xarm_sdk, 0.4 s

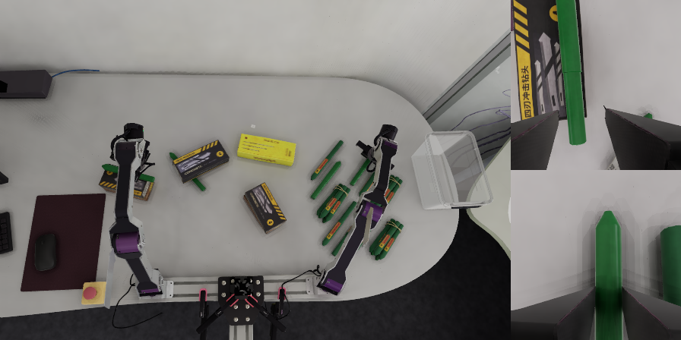R 496 -540 22, 22 -19 -96, -65 -76 0, 21. L 401 359 167, 13 22 -97, 94 -34 4, 38. Camera -7 14 1301, 33 -6 -94, -2 -100 5
right.set_servo_cartesian([495.7, -539.9, 21.9, -179.9, -16.7, -40.5])
right.set_gripper_position(204)
left.set_servo_cartesian([400.8, 358.8, 167.1, 177.4, -14.6, 70.4])
left.set_gripper_position(362)

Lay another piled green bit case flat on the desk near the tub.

right.set_servo_cartesian([495.4, -542.3, 17.3, -180.2, -16.9, -40.3])
right.set_gripper_position(0)
left.set_servo_cartesian([400.8, 380.3, 156.3, 180.5, -15.9, 73.5])
left.set_gripper_position(368)
